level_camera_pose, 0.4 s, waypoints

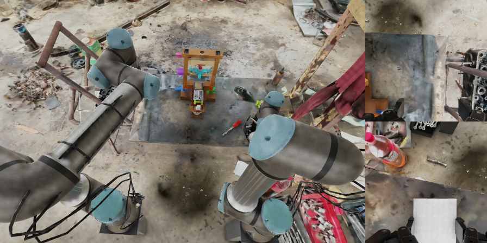R 408 979 552, 0 100 0, -99 0 -16, 61. L -187 711 635, 1 98 20, -100 1 3, 82. Camera 1015, 2 84 54, 100 -2 0
R602745388500600500401500484061 L453678409501598520400501503082

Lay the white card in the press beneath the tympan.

R601742389500600500401500484021
